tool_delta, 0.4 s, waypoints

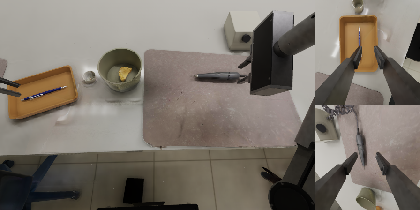R 254 427 294, 3 95 31, -10 31 -95, 41. L -406 440 246, 37 92 15, 36 1 -93, 26. Camera 555, 1 91 41, 100 -1 0

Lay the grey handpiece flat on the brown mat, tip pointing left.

done
